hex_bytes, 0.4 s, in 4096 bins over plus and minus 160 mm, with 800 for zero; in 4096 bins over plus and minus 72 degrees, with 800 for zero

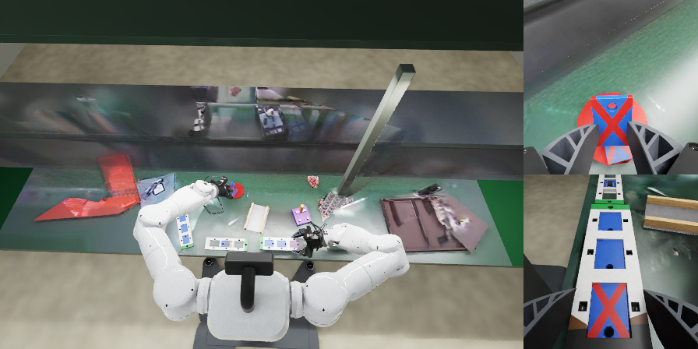R 156 1335 391, -79 61 3, 4 0 100, 62. L -173 1305 688, 45 74 50, 75 -1 -66, 31. Camera 1377, 0 86 51, 100 1 0

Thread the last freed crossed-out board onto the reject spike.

80080080080080080077C5A08AF59079E5AC9AFCF8
